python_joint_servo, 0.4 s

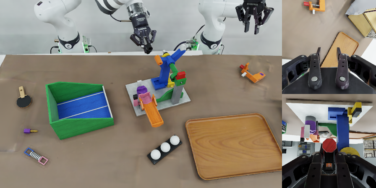R joints 46 -17 28 -152 -85 139 -54, 243 23 151, 82 27 -51, -32 95 -2, 20. L joints -16 -56 -2 -144 14 105 -139, 333 420 341, 31 22 -93, 74 55 37, 38. Camera 1030 -45 896, -58 3 -82, 2 100 2
right.servo_j([0.810, -0.292, 0.480, -2.644, -1.481, 2.429, -0.938])
right.gripper.move(0.020)
left.servo_j([-0.276, -0.974, -0.033, -2.509, 0.247, 1.825, -2.426])
left.gripper.move(0.038)

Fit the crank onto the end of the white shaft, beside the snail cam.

right.servo_j([0.837, -0.106, 0.575, -2.479, -1.454, 2.268, -0.889])
right.gripper.move(0.000)
